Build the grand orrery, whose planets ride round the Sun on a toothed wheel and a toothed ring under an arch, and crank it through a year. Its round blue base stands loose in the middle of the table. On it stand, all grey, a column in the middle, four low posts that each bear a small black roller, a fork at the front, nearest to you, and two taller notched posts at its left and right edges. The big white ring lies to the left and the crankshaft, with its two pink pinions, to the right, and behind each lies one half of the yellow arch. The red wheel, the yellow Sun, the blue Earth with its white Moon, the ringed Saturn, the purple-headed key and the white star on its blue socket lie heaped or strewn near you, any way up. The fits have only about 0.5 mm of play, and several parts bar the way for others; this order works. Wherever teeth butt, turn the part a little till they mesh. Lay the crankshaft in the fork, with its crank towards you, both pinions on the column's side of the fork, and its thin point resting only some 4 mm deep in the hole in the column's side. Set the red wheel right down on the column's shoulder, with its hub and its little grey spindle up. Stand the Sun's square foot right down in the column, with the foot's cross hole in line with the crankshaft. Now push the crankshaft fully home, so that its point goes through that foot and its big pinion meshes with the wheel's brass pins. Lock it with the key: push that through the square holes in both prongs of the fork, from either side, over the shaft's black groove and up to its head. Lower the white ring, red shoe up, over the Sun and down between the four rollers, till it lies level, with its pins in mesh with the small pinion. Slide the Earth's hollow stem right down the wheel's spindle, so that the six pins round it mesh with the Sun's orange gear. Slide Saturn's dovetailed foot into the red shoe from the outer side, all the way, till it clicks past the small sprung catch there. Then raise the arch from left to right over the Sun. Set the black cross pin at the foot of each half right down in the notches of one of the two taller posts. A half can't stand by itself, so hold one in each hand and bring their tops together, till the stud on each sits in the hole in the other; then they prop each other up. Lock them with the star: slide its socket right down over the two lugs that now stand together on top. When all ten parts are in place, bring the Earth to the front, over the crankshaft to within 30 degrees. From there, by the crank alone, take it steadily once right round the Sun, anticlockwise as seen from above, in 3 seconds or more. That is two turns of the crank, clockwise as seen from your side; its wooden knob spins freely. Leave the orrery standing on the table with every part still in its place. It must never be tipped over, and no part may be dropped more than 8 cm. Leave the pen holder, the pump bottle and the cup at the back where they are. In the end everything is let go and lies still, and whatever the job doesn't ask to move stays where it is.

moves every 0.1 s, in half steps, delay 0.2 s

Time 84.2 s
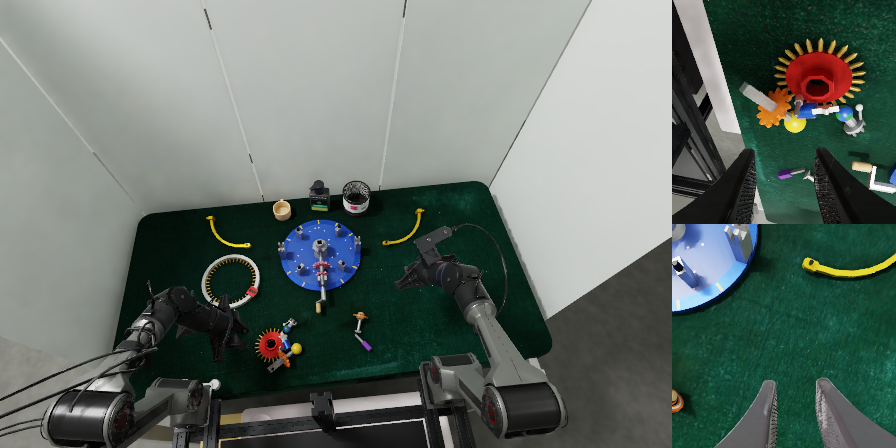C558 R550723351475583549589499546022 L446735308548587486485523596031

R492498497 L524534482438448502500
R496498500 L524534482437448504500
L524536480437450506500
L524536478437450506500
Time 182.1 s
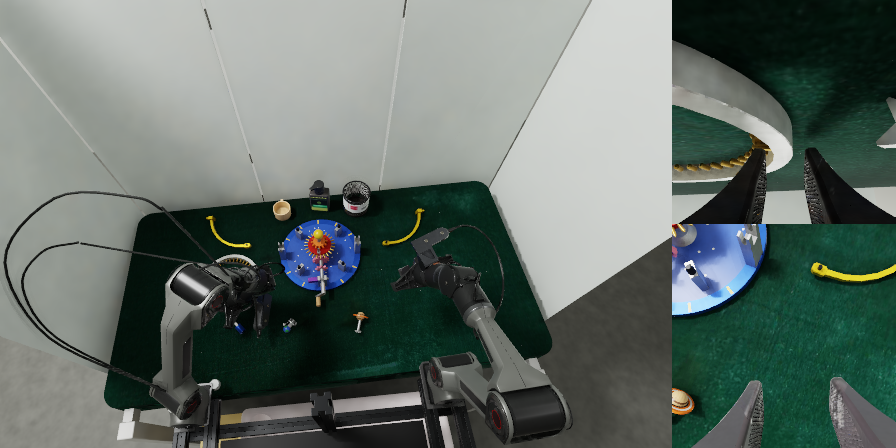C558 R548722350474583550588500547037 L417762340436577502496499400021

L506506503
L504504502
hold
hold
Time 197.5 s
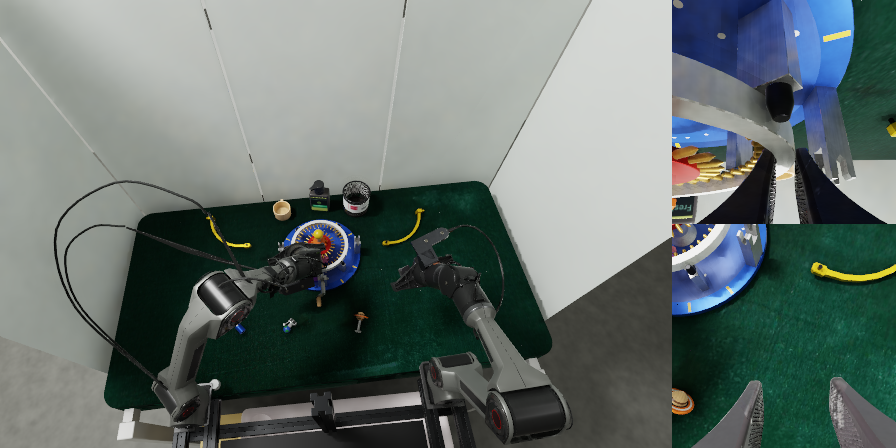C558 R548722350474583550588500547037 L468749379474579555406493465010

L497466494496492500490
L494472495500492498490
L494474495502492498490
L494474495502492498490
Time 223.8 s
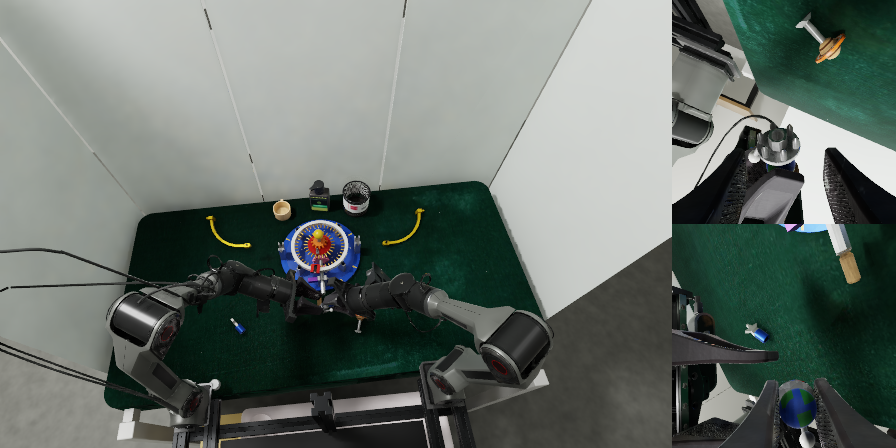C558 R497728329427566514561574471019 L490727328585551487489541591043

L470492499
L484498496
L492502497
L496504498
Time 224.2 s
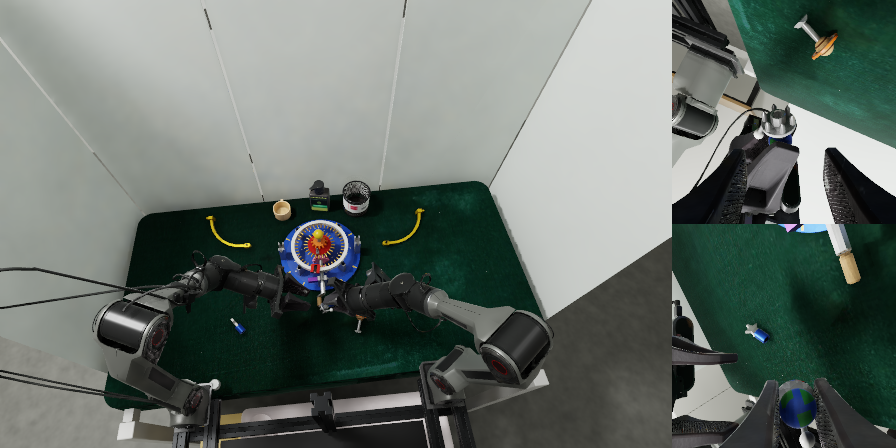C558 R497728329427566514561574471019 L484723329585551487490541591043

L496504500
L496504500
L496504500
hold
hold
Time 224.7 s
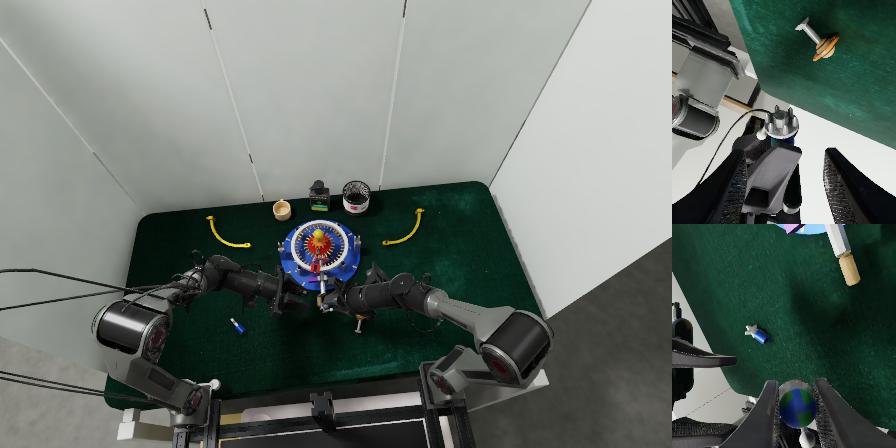C558 R497728329427567514561574471019 L484723329585551486490541591043

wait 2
L486504501507502507500
L474506503515504510500
L476530502534512520500
L484556502549520529500
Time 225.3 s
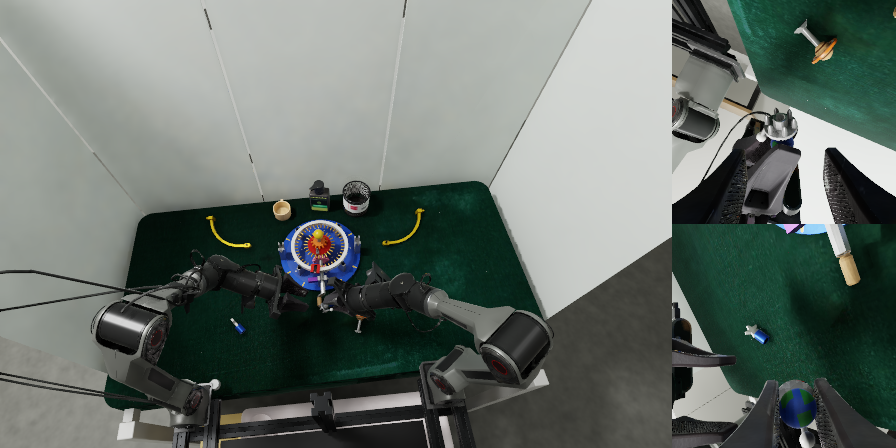C558 R497728329427567514561574471019 L482724329584552486490540591043

L486572503561526534500
L486574503565528537500
L481566504565532537500
L481560508565534537500
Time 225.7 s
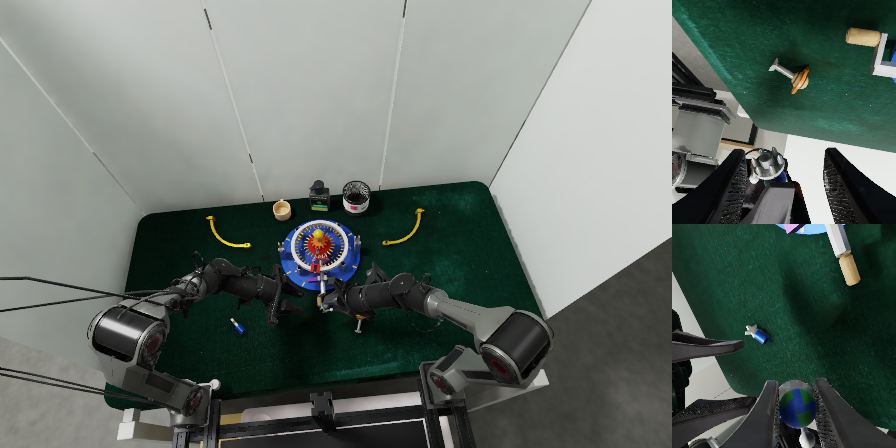C558 R497728329427567514561574471019 L479731329575566493496515599043

L479552512565536537500
L476546514563536537500
L476538516563538537500
L476532518563540537500
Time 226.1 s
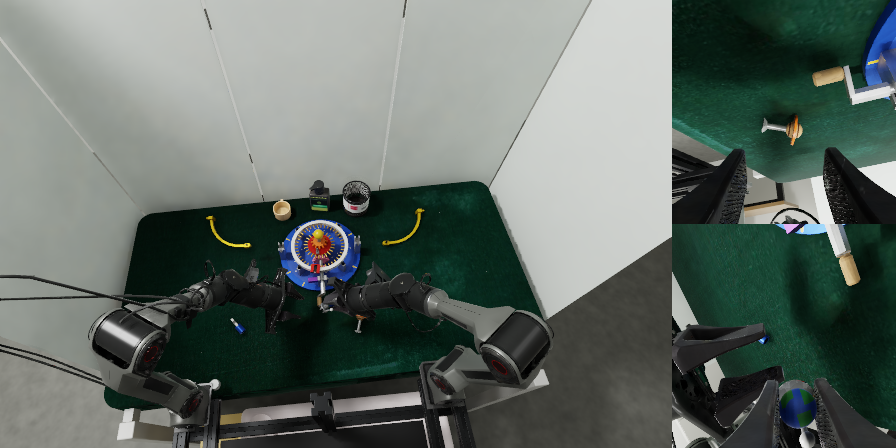C558 R497728329427567514561574471019 L477740330560580505516483597043

L476526522563540537500
L475520524563540537500
L477512524563542537500
L479506526561542536500
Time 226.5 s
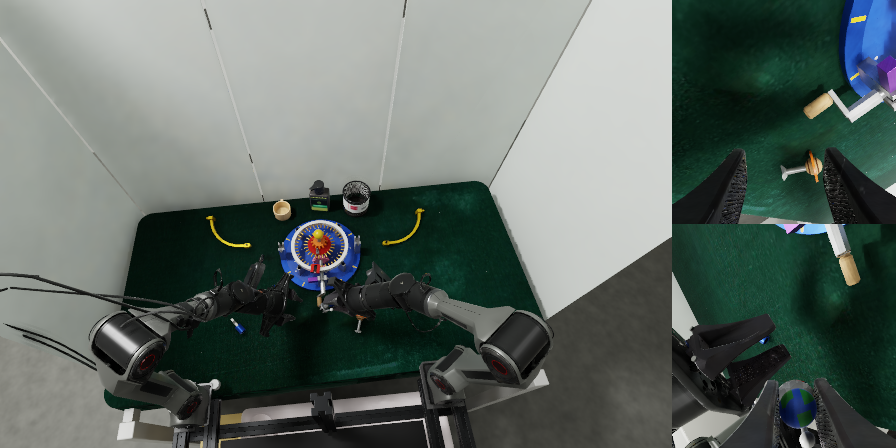C558 R497728329427567514561574471019 L473745332548586519541459581043

L481500526560542538500
L483494526562542539500
L485488527562544539500
L487480527562544539500
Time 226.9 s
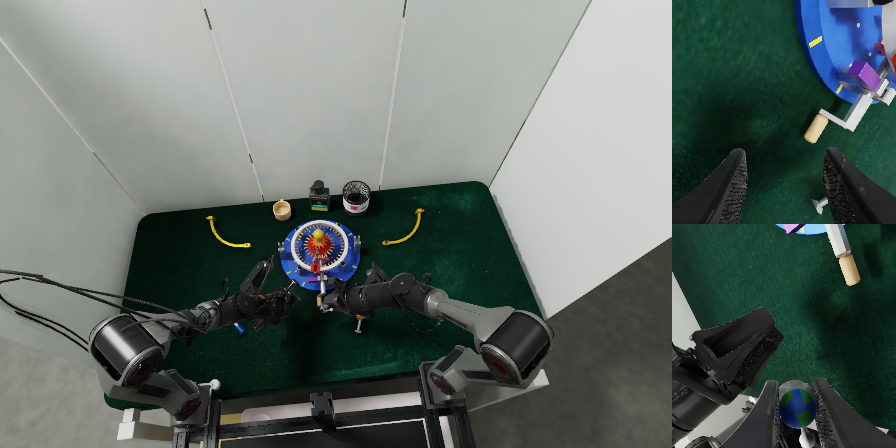C558 R497728329427567514561574471019 L470746336537585538569448550043

L491472527562542539500
L493468525562540539500
L498462524562538539500
L498458522564538539500
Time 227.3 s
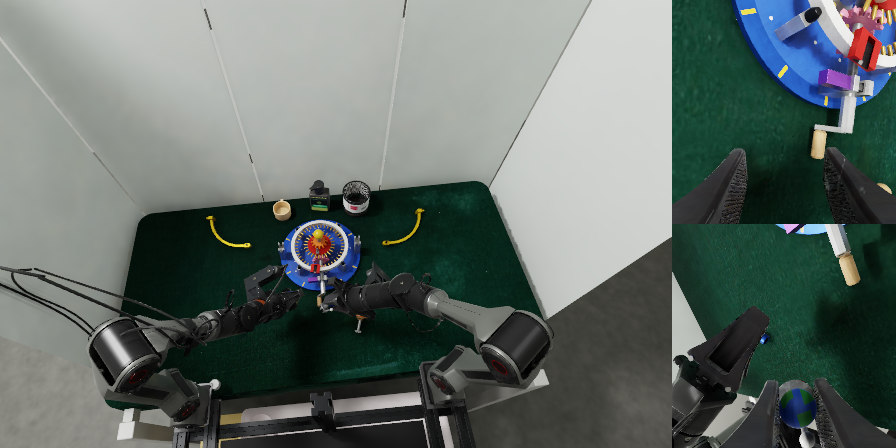C558 R497728329427567514561574471019 L469743339533578553585451519043

R495500526499496492490 L500450518564538539500
R491498549500490484490 L504446517567536537500
R489500567501482474490 L509440513567536537500
R491504571501478468490 L509436509565534535500
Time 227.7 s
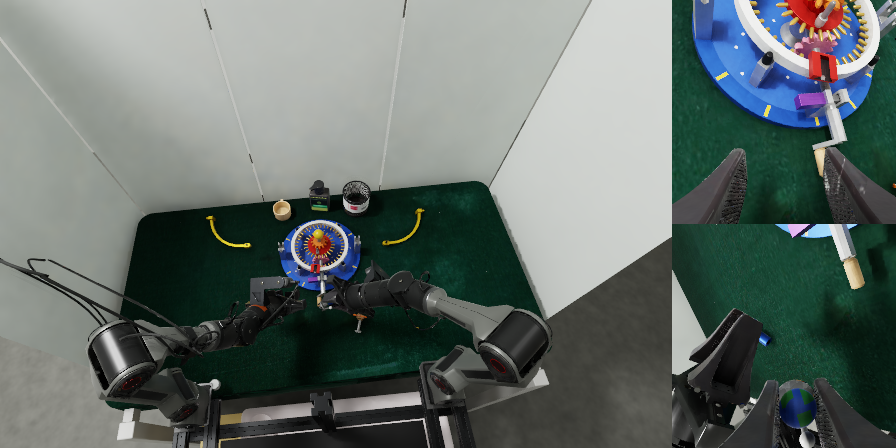C558 R496727332427567514562573472019 L470738342532565569594469486043

R491508569506476460490 L510442505555528530500
R491510569511476455490 L508450503546522523500
R493510572515480449490 L504466502531512513500
R493510572519484448490 L502478502519506506500
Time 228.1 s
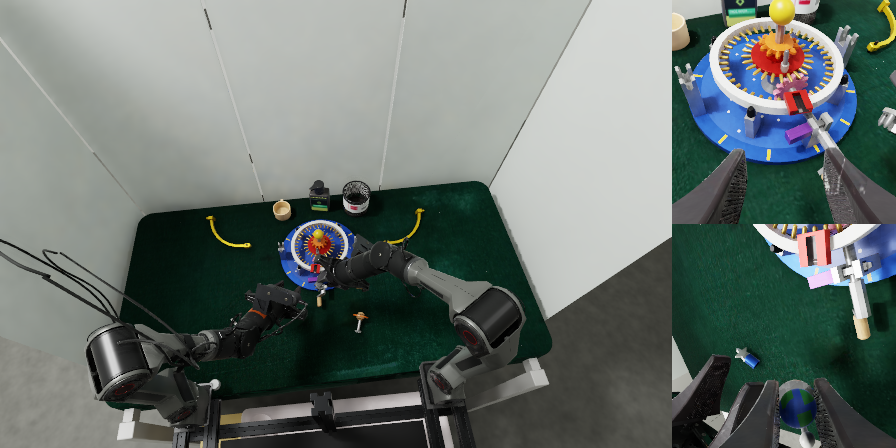C558 R493725345438578510576562483019 L472730343536549580593493463043

R495510572526490444490 L500486502512502503500
R496508574532494443490 L500488502510502503500
R496506578538500444490 L498490502510502503500
R496504580542504444490 L498490502508502503500
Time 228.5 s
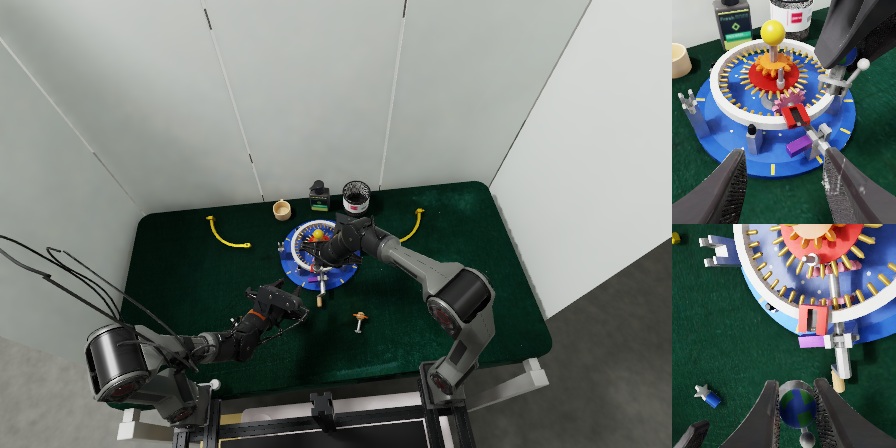C558 R490725358461591516592540497019 L472727343537544582591499459043

R498504576546510448490 L500492502506500501500
R499504572549512451490 L500494500
R503522553534510467490
R508540535518508482490
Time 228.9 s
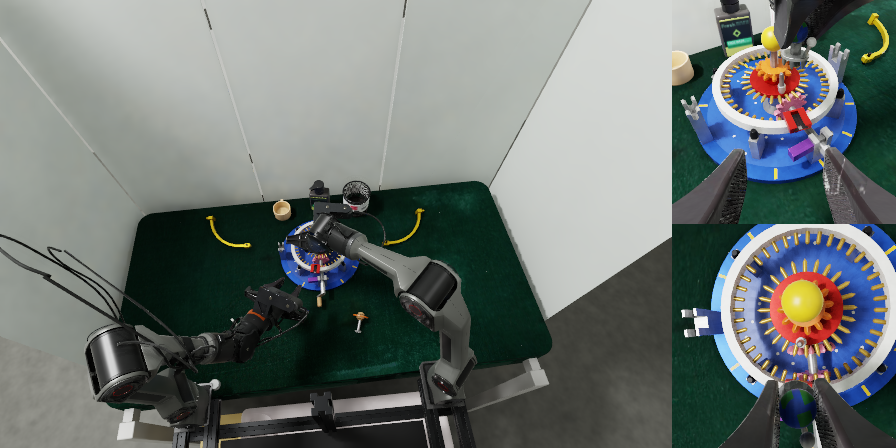C558 R487726371488592539599512502019 L472726343537542583591501459043

R508536517507504491490
R507522509
R506512505
R506510503
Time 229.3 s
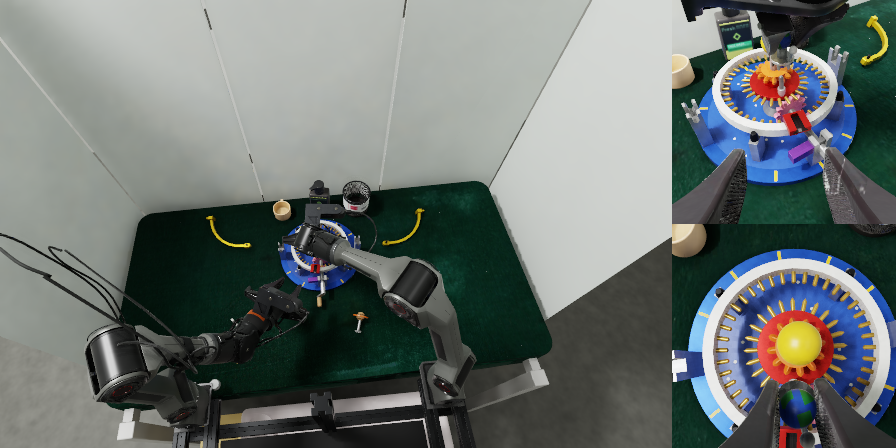C558 R487730376499587549600502499019 L472726343537541583591502459043

R506510503
R506510503
R504508500
R504506500
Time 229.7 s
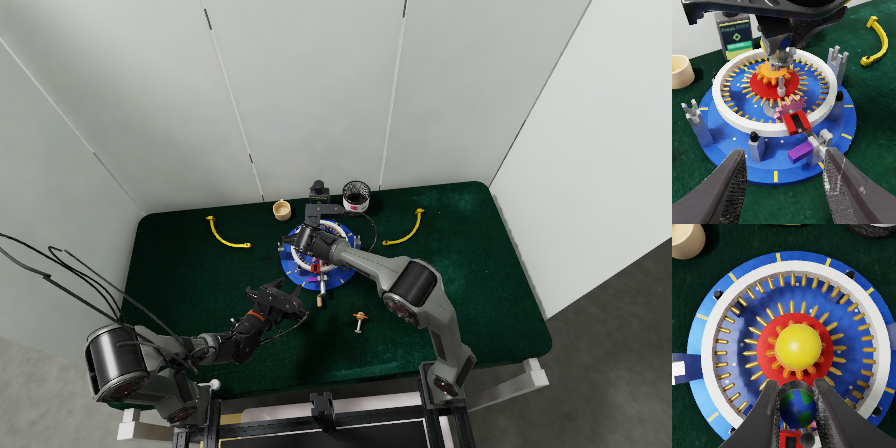C558 R487730376499587549600501499019 L472726343537541583591502459043

R502504500
hold
hold
hold
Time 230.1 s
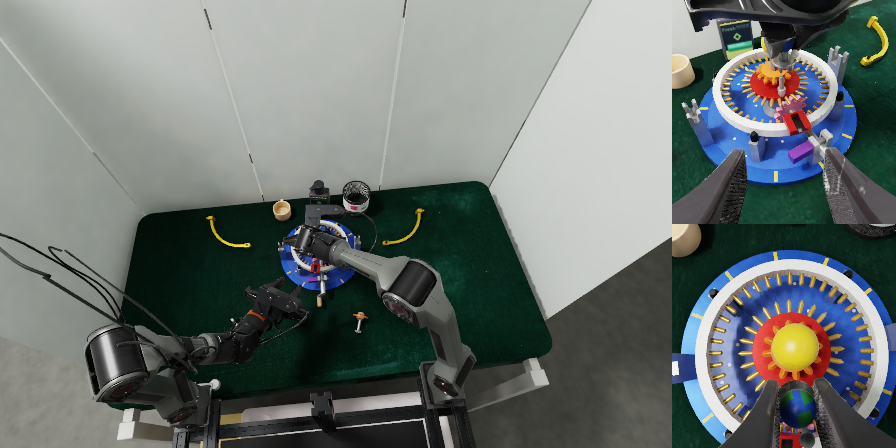C558 R488731376500587549600500500019 L472726343537541583591501459043

hold
R498502498498508502490
R496502496498514502490
R496502496498520502490
R498498498498522502490
R498496498496524502490
R498496498496524502490
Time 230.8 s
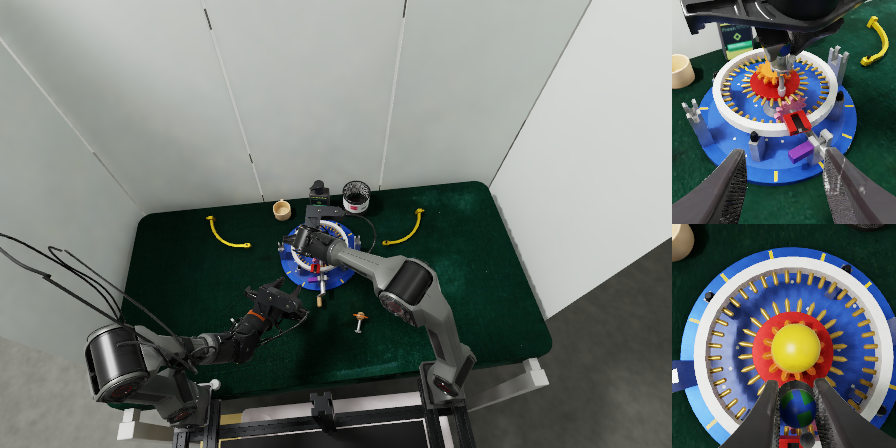C558 R487732376502587549600501493019 L472726343537541583591501459043

R498498496496524502490
R497498494496524502490
R497500492496524504490
R497500492496524504490
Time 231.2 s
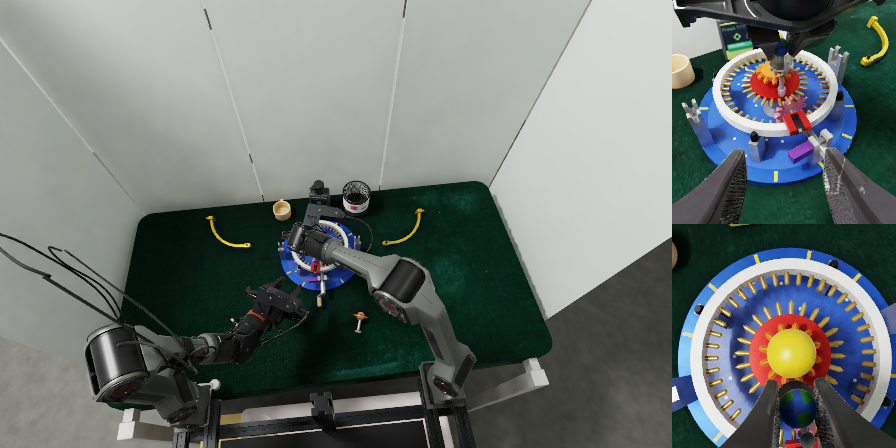C558 R487733377508588547598502480019 L472726343537541583591501459043

R499498492496516502490
R499496492496510500490
R497494492
R497494494
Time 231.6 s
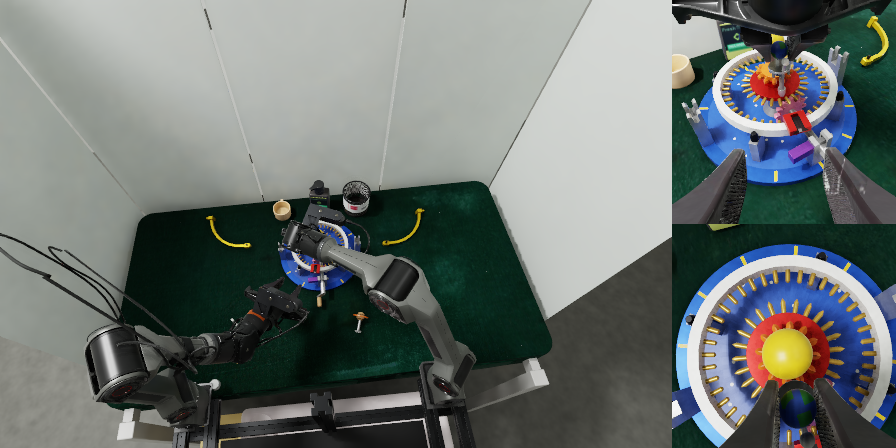C558 R487734377512588545595503469019 L472726343537541583591501459043

R497494492
R497494492
R497496494
R498496496
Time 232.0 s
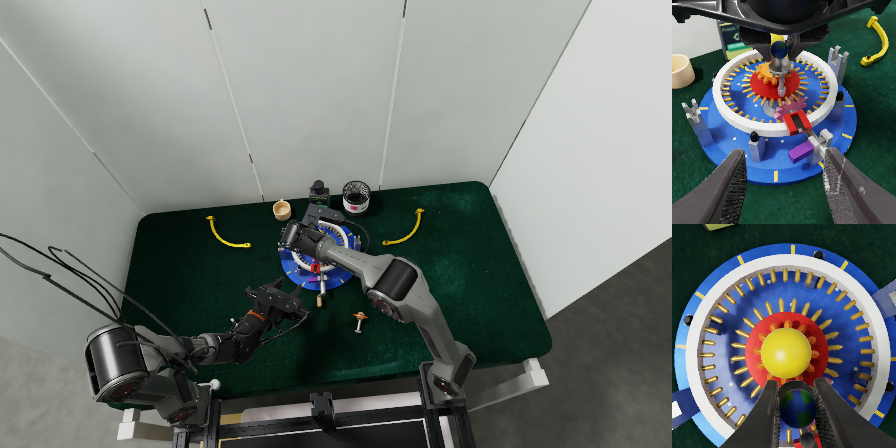C558 R487733377513589544595502468019 L472726343537541583591501459043

hold
hold
hold
hold
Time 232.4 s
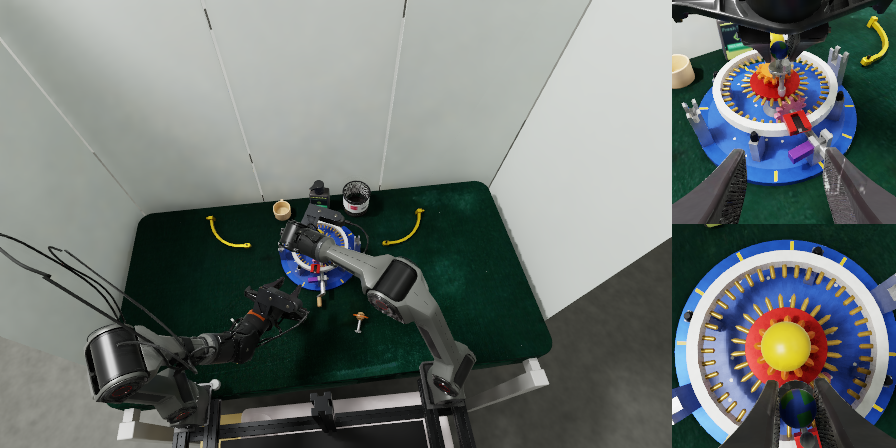C558 R487733376513589544595502468019 L472726343537541583591501459043

R500502502504498500490
R504504504508496499490
R502508504508496499490
R502506504506496499490
R499506506
R500512504
R500518504
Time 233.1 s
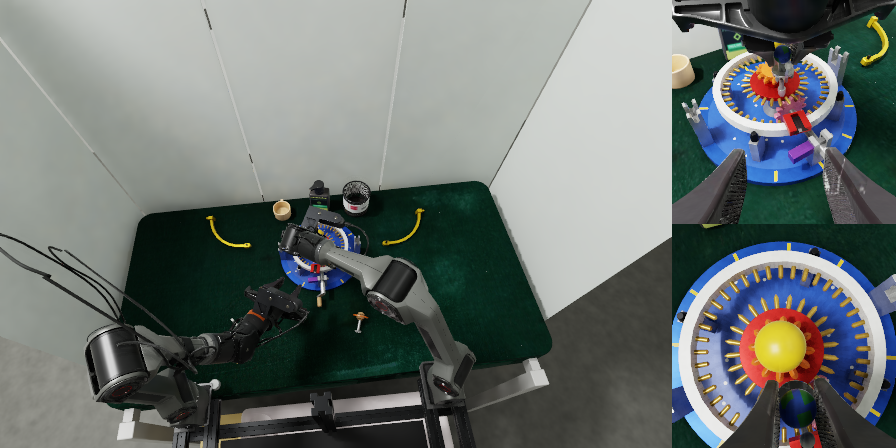C558 R488734376515588546595501468019 L472726343537541583591501459043

R500522502
R502520502
R502524502
R502528500
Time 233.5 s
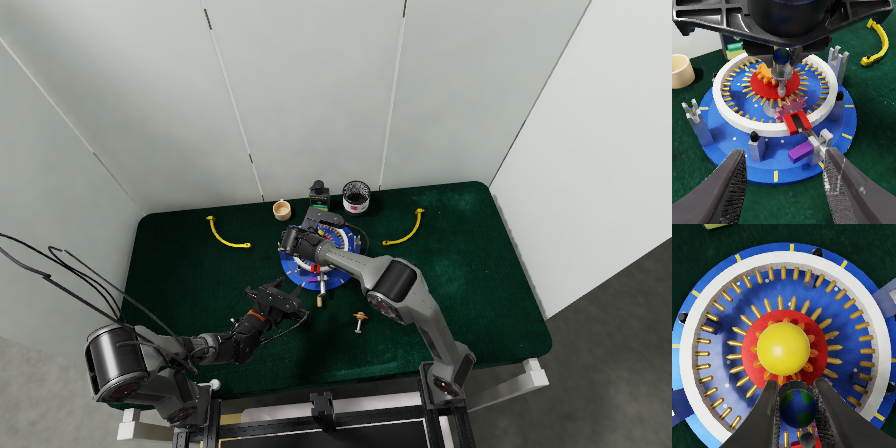C558 R487735376514587547595502469019 L472726343537541583591501459043

R502526500
R502520500
R502516500
R502514500
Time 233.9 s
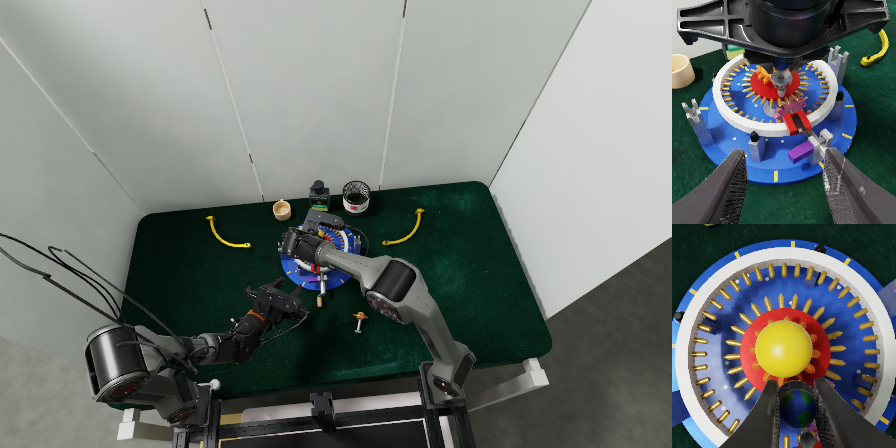C558 R487737377514587547595502469019 L472726343537541583591501459043

R502514500
R502512500
R502510500
R502508500
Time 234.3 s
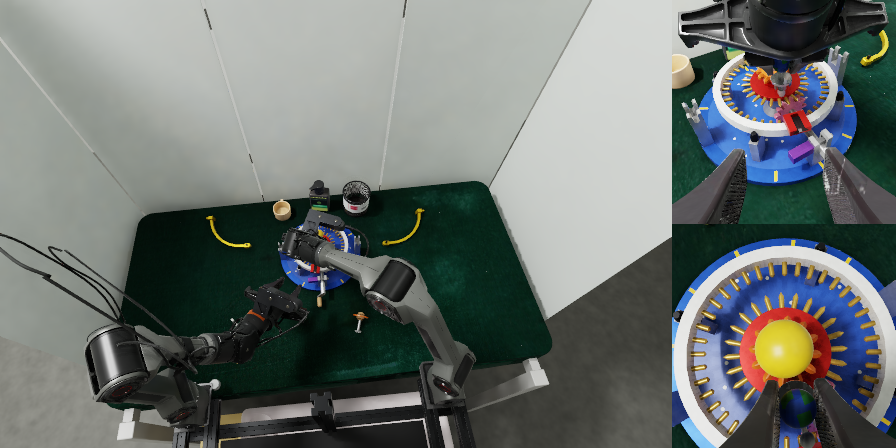C558 R487738377514587547595502469019 L472726343537541583591501459043

R502506500
R502504500
R502504500
hold
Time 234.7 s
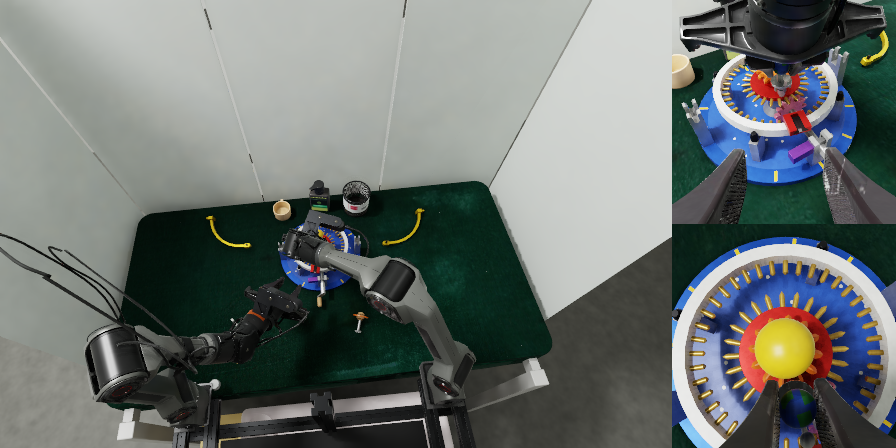C558 R487739377513587547595502470019 L472726343537541583591501459043

R500502500500500500514
R500500500500500500511
R497482490500500502506
R492456481501498506500
R495436473503496510500 L502508520489492493500
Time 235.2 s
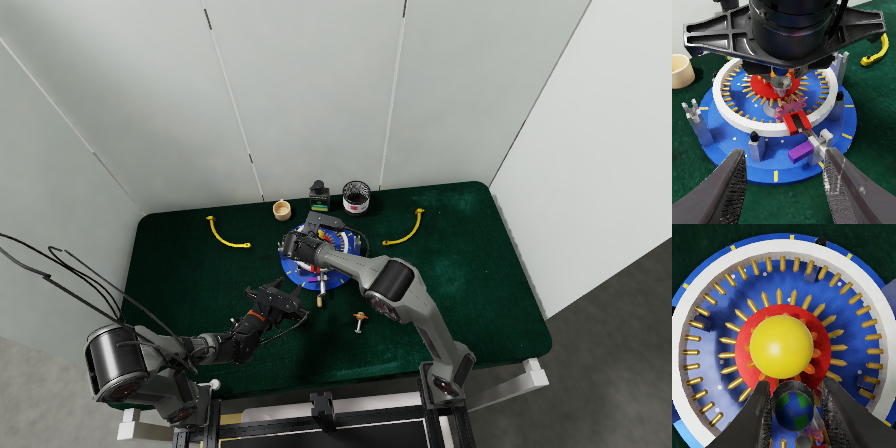C558 R488740376514587547595501470028 L472726343537541583591501459043

R497424470505494513500 L502514540476484483500
R533436487490510515500 L504518563461474472500
R568454507476524520500 L502522575451468465500
R606474523463536524500 L498522578448466460500
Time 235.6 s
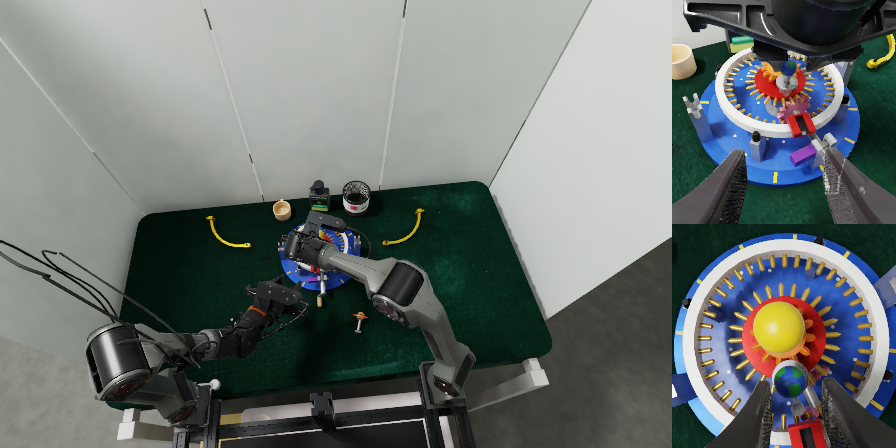C558 R487733373509588547595506471028 L472727347534545582593493465043

R631486532459542528500 L490524579448466460500
R635494532460544534505 L480524580446466460500
R632500530462544536505 L474524580446466460500
R624506529466544541505 L462524579448464460496
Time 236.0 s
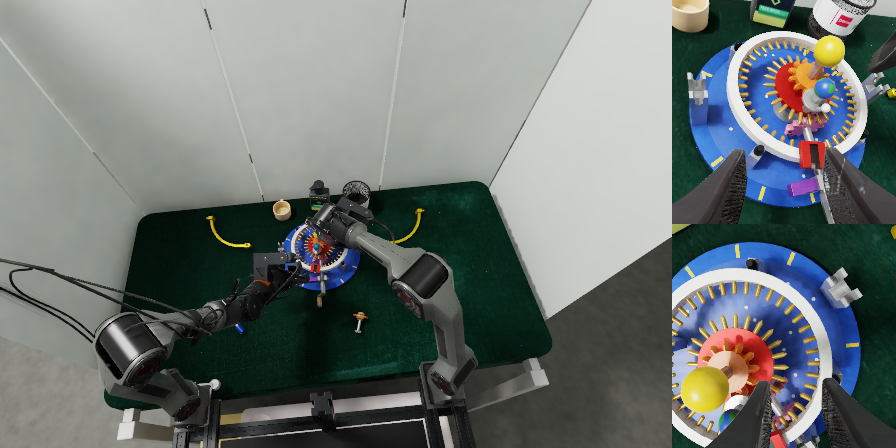C558 R504731377504596528586510450029 L470730360530560574593466490043

R618510530467546543500 L454524576448464462500
R614516530473546544500 L442526570448464462500
R611520532475546546500 L435526568446464460500
R607532531477546546500 L423526560446462460500
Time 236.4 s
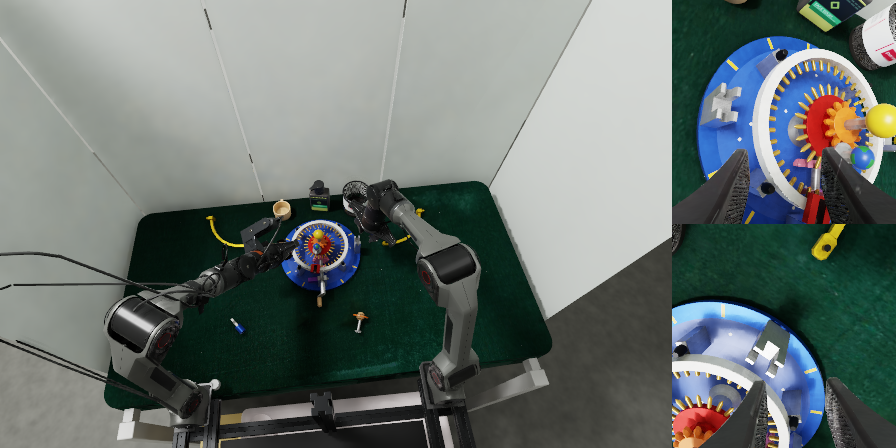C558 R526734383488599509564514425033 L464733373530573561582448522040

R605538531481548548500 L418526556446460460500
R594538528485546547500 L409526547446460460500
R582538526492542543500 L401528540446462462500
R542540520497526528500 L390530529446464462495
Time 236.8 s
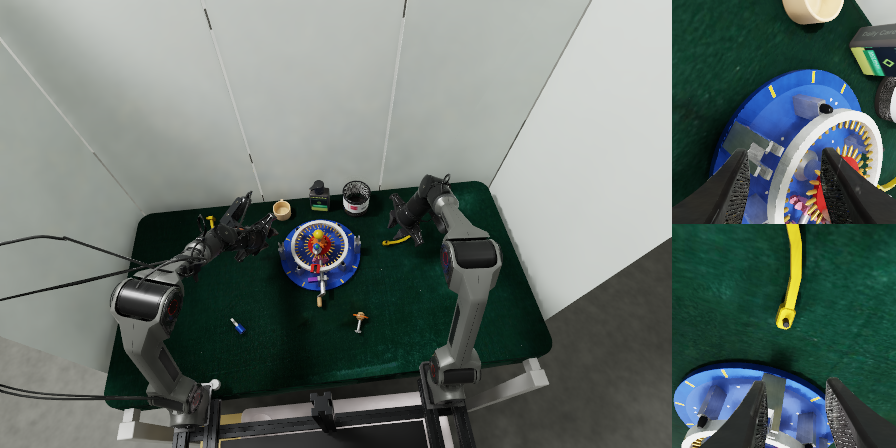C558 R546741389465594503535516408033 L451738384535582546560443556040

R507542515501510514500 L385530520446464462495
R489526511503500506500 L379528508446464460500
R489508507 L375528499446464460500
R491494505 L381526488450466463500
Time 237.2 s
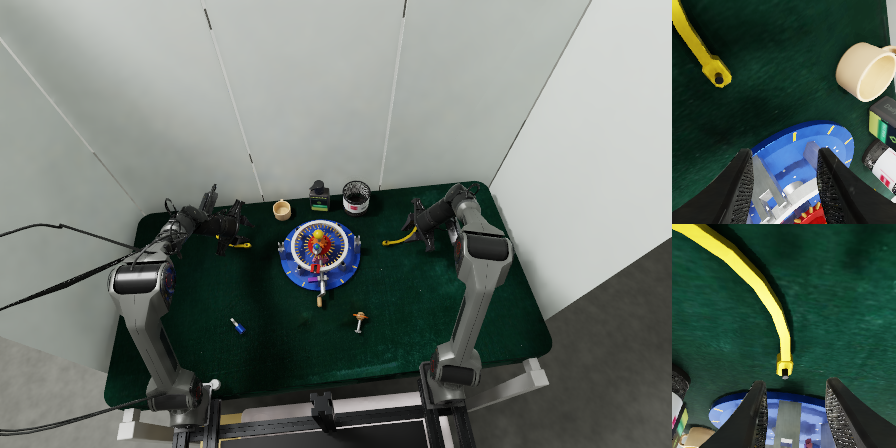C558 R554749391453588505518515403033 L432742390543584531532453583036

R493490505 L390524479452468463500
R493490505 L440534482465484472500
R493490505 L483546488478496482500
R495492506 L507536493489504491500
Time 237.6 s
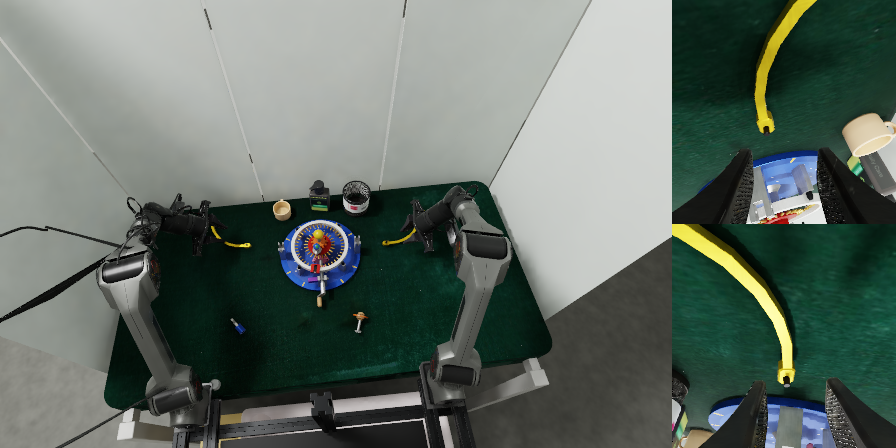C558 R553751391452588505518516403033 L413747390555581520504473596035

R496492504 L511518495494506495500
R500492504 L508500497
R500494504 L506496499
R500494504 L506496497
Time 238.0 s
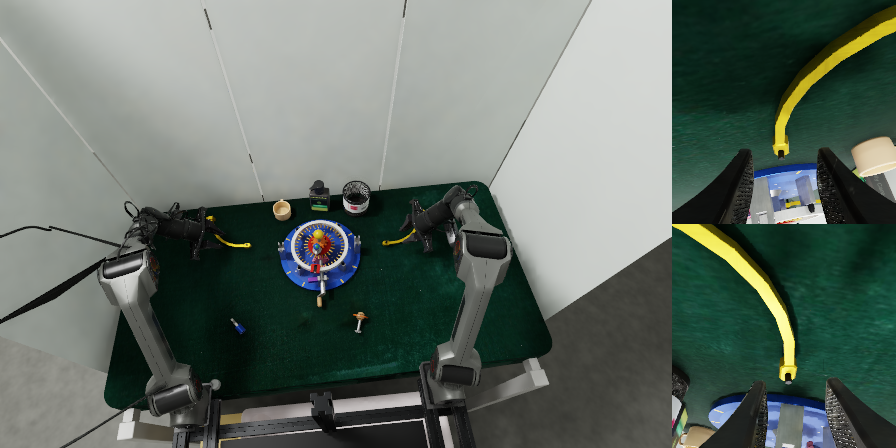C558 R553750391452587506518516403033 L411753389558580515502480598035

R500494504 L504496496
R500494504 L504498498
R500496502
R502496502
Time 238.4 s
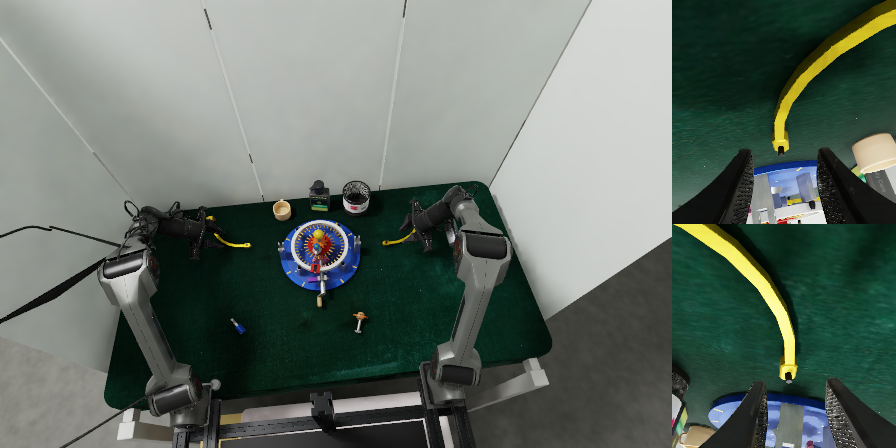C558 R553750391452587506519517403033 L412752389559579514503480598035

hold
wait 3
R494520501500502500494 L516514500500500498492
R486540503500502500494 L532530501500500498492
R482550502500502500495 L542538502500500496494
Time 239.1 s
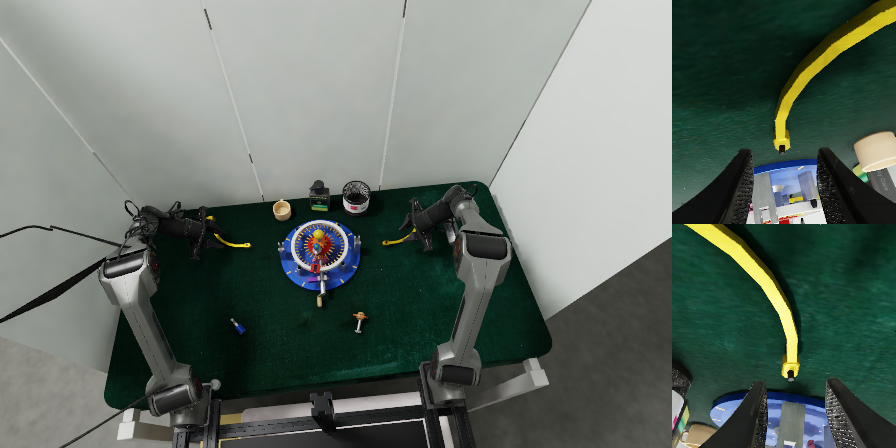C558 R552750392452587506519517403032 L412752388560579514504480598033

R480558496 L540544504
R481554492 L530538505
R481548490 L521534506
R483546492 L517532506
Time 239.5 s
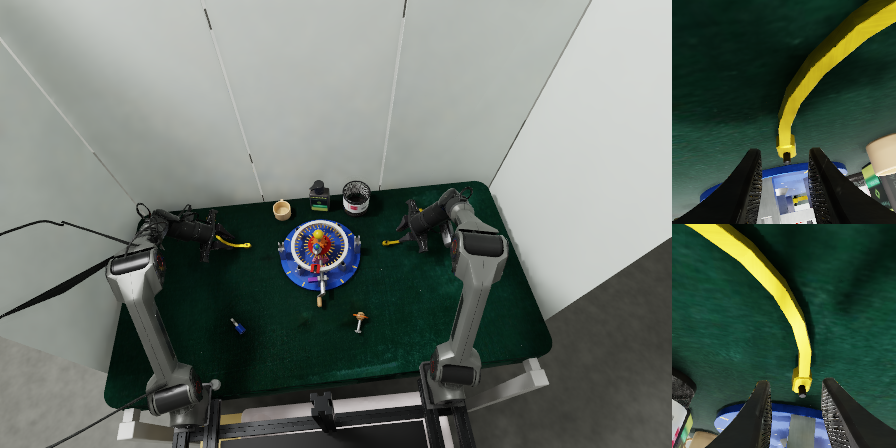C558 R550754394452587509518520404028 L419757388562578512505480598026

R483546492 L516532506
R489538491 L510524505
R493528487 L504514502
R497522488 L498508502
